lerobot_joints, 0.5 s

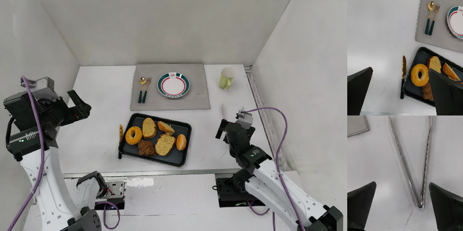R joints 28 35 19 -22 37 28, 229 -290 111, 83 -25 -50, -31 -95 -4, 87. L joints 25 49 66 -50 24 -4, 247 345 306, 86 -1 -50, 14 -96 26, 86. Camera -107 2 856, 50 -3 -87, -3 -100 1
{"right_j1.pos": 27.8, "right_j2.pos": 35.3, "right_j3.pos": 19.2, "right_j4.pos": -21.6, "right_j5.pos": 37.4, "right_j6.pos": 28.1, "right_grip.pos": 100, "left_j1.pos": 25.0, "left_j2.pos": 49.1, "left_j3.pos": 66.3, "left_j4.pos": -49.6, "left_j5.pos": 24.1, "left_j6.pos": -4.3, "left_grip.pos": 100}

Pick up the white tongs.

{"right_j1.pos": 14.1, "right_j2.pos": 16.4, "right_j3.pos": 11.6, "right_j4.pos": -20.9, "right_j5.pos": 24.5, "right_j6.pos": 11.9, "right_grip.pos": 100, "left_j1.pos": 35.7, "left_j2.pos": 53.9, "left_j3.pos": 69.4, "left_j4.pos": -52.5, "left_j5.pos": 37.8, "left_j6.pos": 6.8, "left_grip.pos": 100}
